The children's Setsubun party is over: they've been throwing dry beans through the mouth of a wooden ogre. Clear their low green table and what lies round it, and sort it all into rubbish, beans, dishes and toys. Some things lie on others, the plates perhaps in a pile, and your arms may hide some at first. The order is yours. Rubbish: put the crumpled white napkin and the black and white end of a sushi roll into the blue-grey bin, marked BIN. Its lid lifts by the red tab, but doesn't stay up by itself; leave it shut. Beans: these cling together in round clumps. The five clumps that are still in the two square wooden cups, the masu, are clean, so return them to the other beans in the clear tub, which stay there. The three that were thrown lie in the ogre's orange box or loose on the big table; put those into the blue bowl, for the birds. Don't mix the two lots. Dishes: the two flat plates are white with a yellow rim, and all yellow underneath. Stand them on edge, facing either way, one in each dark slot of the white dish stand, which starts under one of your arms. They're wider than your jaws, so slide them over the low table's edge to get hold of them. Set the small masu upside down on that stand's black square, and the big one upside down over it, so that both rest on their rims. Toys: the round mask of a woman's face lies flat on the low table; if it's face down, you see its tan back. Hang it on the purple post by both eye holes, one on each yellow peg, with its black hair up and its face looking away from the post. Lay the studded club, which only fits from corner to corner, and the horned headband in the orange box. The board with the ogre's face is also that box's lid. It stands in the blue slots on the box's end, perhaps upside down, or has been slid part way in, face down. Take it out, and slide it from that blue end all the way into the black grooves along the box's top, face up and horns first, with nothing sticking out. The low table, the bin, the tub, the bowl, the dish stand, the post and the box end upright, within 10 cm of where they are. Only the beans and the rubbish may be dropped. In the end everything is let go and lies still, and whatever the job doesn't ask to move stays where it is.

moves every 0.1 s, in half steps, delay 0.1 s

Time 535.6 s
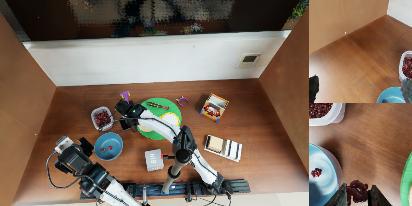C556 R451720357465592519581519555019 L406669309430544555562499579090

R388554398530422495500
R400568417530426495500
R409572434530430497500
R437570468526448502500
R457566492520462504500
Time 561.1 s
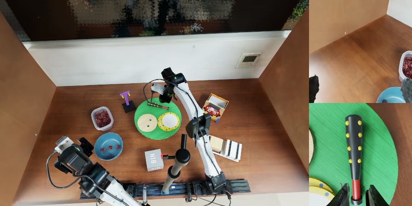C556 R506714398469594513533498594016 L406669309430544555562499579090

R490520501
R494514501
R500512498
R500510498
R502510498
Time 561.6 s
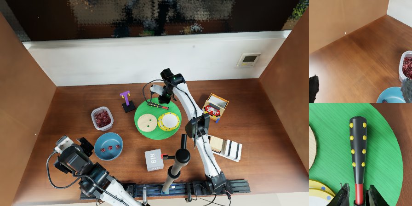C556 R505716398468594512532499595015 L406669309430544555562499579090

R502506498
hold
R500492502
R500492502
R500492502
R500492502
R500492502
R500492502
R500492502
R500494502
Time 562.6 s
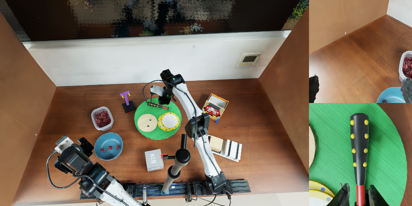C556 R505718397468594510532500595015 L406669309430544555562499579090

hold
hold
hold
hold
R500500500500500498534
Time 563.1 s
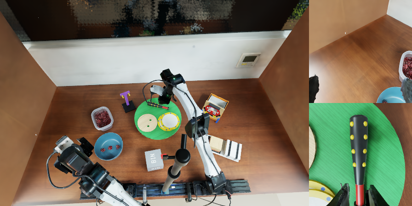C556 R505717398468594511532500595015 L406669309430544555562499579090

R500500500500500498534
R500506504500500500516
R500516500
R502516500
R502512496
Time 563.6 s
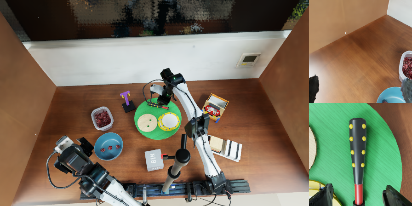C556 R504716398468594512531499595049 L406669309430544555562499579090

R496534496494498497500
R491564495489494495500
R486574497491494495500
R486568497494492497500
R488546497496494498500
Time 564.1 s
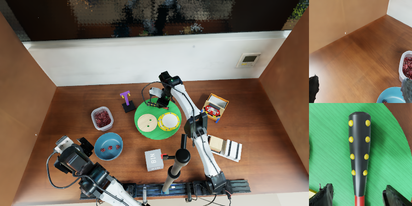C556 R503725398469595508529502596049 L406669309430544555562499579090

R488530499
R486520505502498502500
R485518507504498504500
R490512503
R496500498
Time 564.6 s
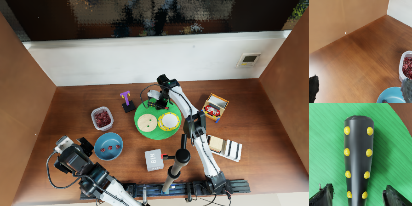C556 R500731399469595508527501596049 L406669309430544555562499579090

R496490500
R496490500
R496490500
R496490500
R496490500
R496490500
R496492500
R498490500
R498492500
R498492500
R500492500
R500492500
R500494500
R500494500
R502494500
R502494500
R500494500
R500494500
R500494500
R500494500
R500494500
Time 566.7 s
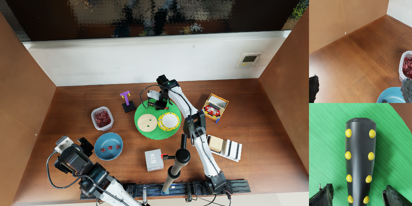C556 R500731399468594508527501596049 L406669309430544555562499579090

hold
hold
hold
R500502500500500500460
R500502500500500500460
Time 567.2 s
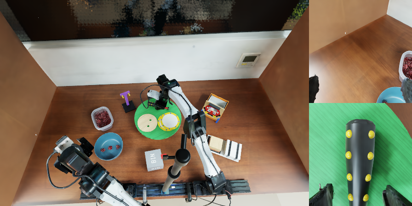C556 R500730399468594508527501596039 L406669309430544555562499579090

R502502500500500498472
R502502500500500498480
R500502500500500500480
R500500500500500500480
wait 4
R506468503504502504490
R513436507507504509490
R550422515507516509490
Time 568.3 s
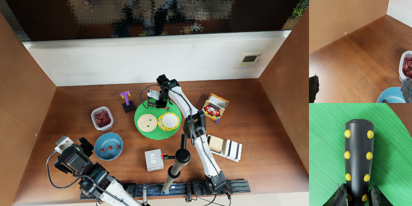C556 R500730399468594508527501596020 L406669309430544555562499579090

R583416526505526510490
R627428542505542506490
R651452548500552502490
R656468551500558500490
R652472556504560500490
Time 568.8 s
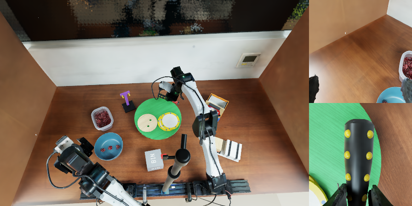C556 R519715404467593518545498589020 L406669309430544555562499579090

R651480564506562499490
R653486570506564501490
R656492572508566503490
R656494577513568505490
R658526557502568504490
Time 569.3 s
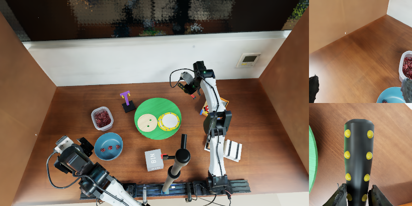C556 R549711417476591535575495565020 L406669309430544555562499579090

R658548539492566505490
R655576507478564502490
R651598486470562501490
R635590457464556497490
R621578438463550495490
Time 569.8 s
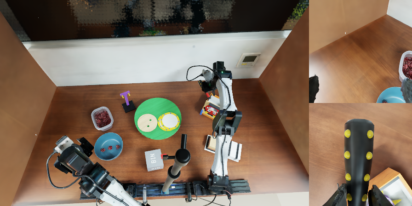C556 R578715420489592537595499532020 L406669309430544555562499579090

R598574432463540495490
R582566430463534495490
R563544444471526495490
R550536457477522492490
R536532474483516494490
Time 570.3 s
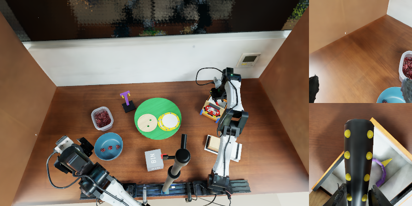C556 R593724408496598519599502511020 L406669309430544555562499579090

R527528483487512495490
R523526492492508497490
R522526494494508497490
R522526494494508497490
R520526494494508497490
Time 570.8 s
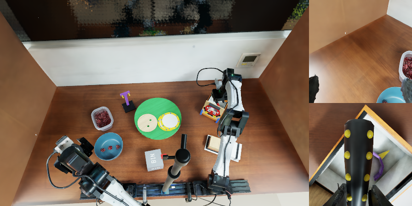C556 R595724405498599516600501509020 L406669309430544555562499579090

R518524496494506499490
R512524497494504499490
R504520500
R500510500
hold
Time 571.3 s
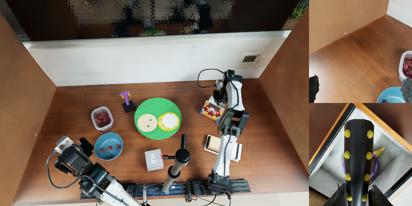C556 R597728405499599512600500505020 L406669309430544555562499579090

R498496502
R498496502
R498496502
R498496502
R498496502
R498496502
R498498502
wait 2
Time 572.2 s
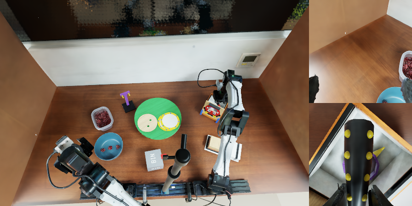C556 R597727405499599512600500505020 L406669309430544555562499579090

hold
R498508496
R497516492498500502490
R497526486
R497524490
R497524492
R497520492
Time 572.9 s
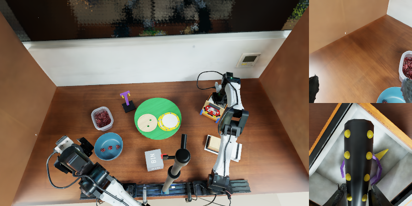C556 R597733404499599511600500505020 L406669309430544555562499579090

R497520490
R497518490
R499514492500500500490
R499512494
R500514496
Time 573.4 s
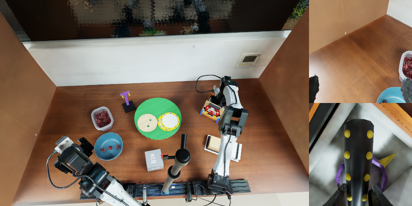C556 R597741404499599510600501505020 L406669309430544555562499579090

R497522492
R498516496502500500490
R500506504506500499490
hold
R497498494
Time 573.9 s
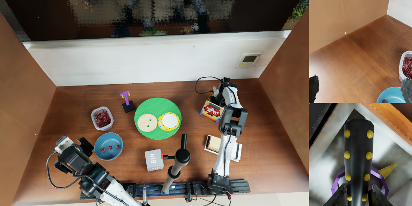C556 R598744406500599513600500505020 L406669309430544555562499579090

R497496492
R497494492
R497492492
R497492492
R499494492
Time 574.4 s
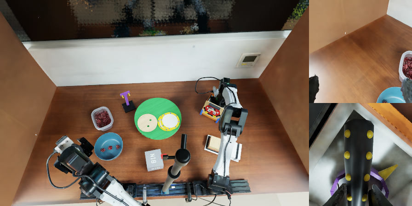C556 R598745406500599513600500505020 L406669309430544555562499579090

R499494494
R500494496
R500494498
R500494498
R500494500
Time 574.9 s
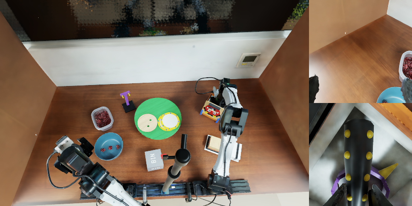C556 R597745405500599513600500505020 L406669309430544555562499579090

R500494500
R500494502
R500494502
R500494502
R502494504
R500494502
R500496504
R500496504500500500515
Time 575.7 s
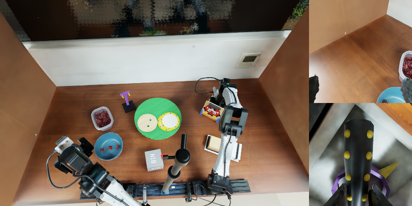C556 R597745404499599513600500505020 L406669309430544555562499579090

R500496504500500500515
R503494506502500500513
R503496510
R503498508
R503498506
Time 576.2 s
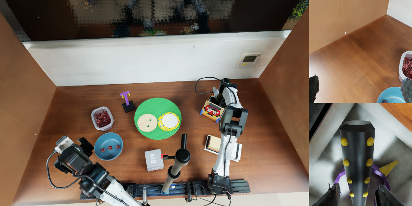C556 R597744404499599512600500505034 L406669309430544555562499579090

hold
hold
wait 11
R501470508504498500500
R504436516510498497500
R501418514508500497500
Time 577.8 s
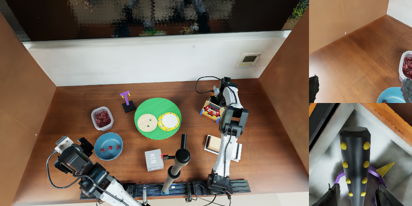C556 R598741406500599514600499505034 L406669309430544555562499579090

R500412504
R492418503508504499500
R484436504510508499500
R460432526528520503500
R439410556551534503500
